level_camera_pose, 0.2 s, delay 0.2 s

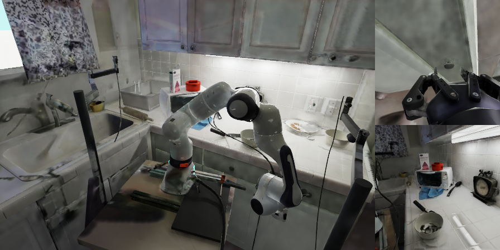R 591 801 800, 86 27 44, 40 -88 -24, 62. Camera 676, 0 44 90, 100 0 0
R648700450586527544540412476062

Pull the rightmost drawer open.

R648699450586527543540412475062
